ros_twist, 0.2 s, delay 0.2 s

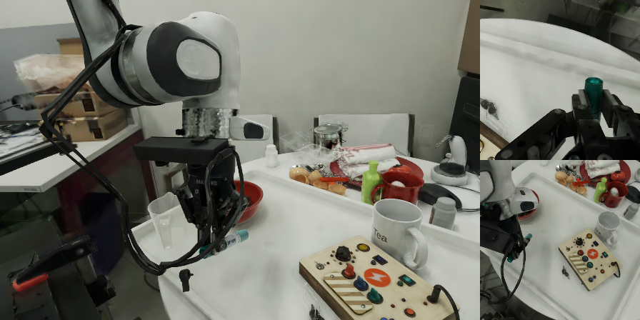R 364 -31 118, -27 -16 -95, -31 95 -7, 20. Camera 159 -362 425, 60 70 -39, 74 -67 -8

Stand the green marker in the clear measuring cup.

twist: {linear: {x: 0.010, y: 0.161, z: 0.127}, angular: {x: -0.36, y: 0.77, z: 0.36}}
gripper: {position: 0.000}
